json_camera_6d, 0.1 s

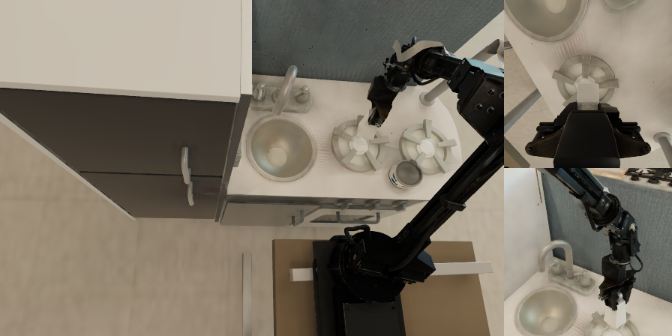R 257 -108 693, -4 48 88, 31 -83 47, 28. Camera 700, 13 -30 -95
{"arm": {"position": [0.257, -0.108, 0.693], "rotation": [-0.950, -0.291, 0.112, 0.309, -0.829, 0.465], "gripper": 0.028}}

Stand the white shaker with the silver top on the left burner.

{"arm": {"position": [0.268, -0.092, 0.698], "rotation": [-0.964, -0.238, 0.116, 0.264, -0.828, 0.495], "gripper": 0.000}}
